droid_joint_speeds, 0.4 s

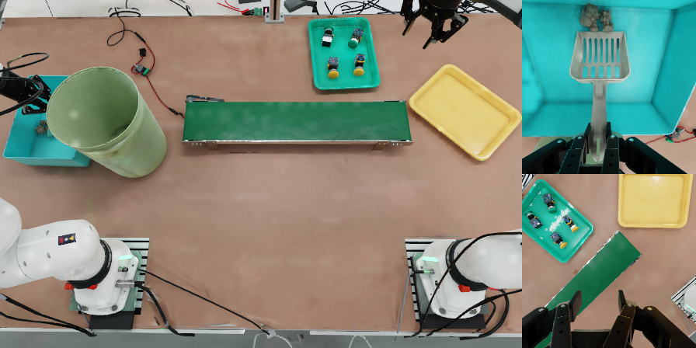R joints 12 -6 9 -103 1 98 67, 494 -328 433, 0 0 -100, -71 -70 0, 55. L joints 16 15 16 -121 -30 121 -40, 486 725 151, 3 -37 -93, 100 0 3, 22. Camera -47 29 1034, 32 2 -95, 0 -100 -2

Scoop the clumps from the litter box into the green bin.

[0.00, 0.00, 0.00, 0.00, 0.00, 0.00, 0.00, 0.38, 0.01, 0.03, 0.01, 0.02, 0.01, 0.03, 0.02, 1.00]
